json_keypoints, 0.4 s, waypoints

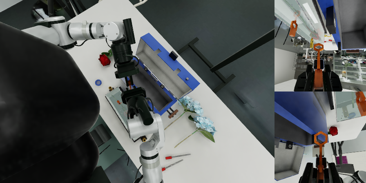R 264 18 271, 20 72 -66, -95 32 6, 26. L 274 44 285, -28 -74 -62, 95 -30 -7, 12. Camera 202 -124 894, 12 18 -98, 82 -58 0
{"right": {"points": [239.6, -68.8, 350.7, 285.4, 10.4, 269.7, 242.0, 25.1, 272.6]}, "left": {"points": [307.8, 132.7, 358.4, 289.0, 39.6, 283.3, 258.8, 49.2, 285.7]}}

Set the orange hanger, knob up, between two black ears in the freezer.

{"right": {"points": [237.7, -76.2, 358.5, 287.8, 0.6, 276.2, 234.5, 18.8, 280.0]}, "left": {"points": [307.9, 132.7, 358.3, 284.0, 41.2, 283.7, 263.9, 47.6, 285.2]}}
